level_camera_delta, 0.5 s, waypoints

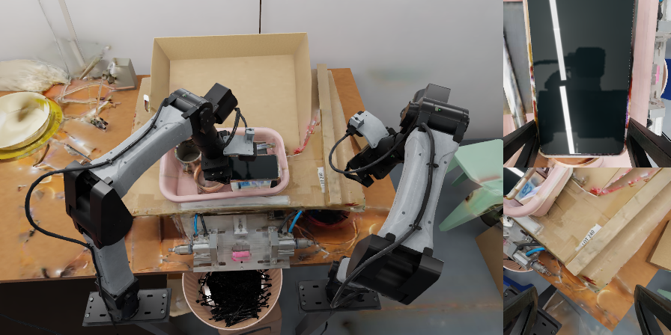R 252 577 419, -28 88 37, 73 -5 68, 89. L -66 662 463, 25 96 8, 6 6 -100, 77. Camera 910, 0 82 57, 100 0 0

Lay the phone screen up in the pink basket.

R500500500499500500500 L502516503502500498459
